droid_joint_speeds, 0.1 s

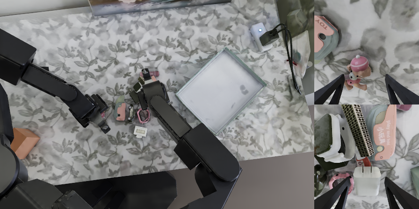R joints -64 0 96 -76 -70 -21 77, 399 100 41, 0 0 -100, 85 -53 0, 60. L joints 66 -60 -113 124 43 -19 -62, 212 243 45, -2 2 -100, -99 12 2, 69. Camera 277 -22 947, 13 11 -99, 65 -76 0

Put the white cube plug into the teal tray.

[-0.15, -0.05, 0.31, 0.01, -0.25, -0.06, -0.15, 0.40, 0.03, -0.13, 0.35, 0.16, 0.21, -0.23, -0.25, 0.30]
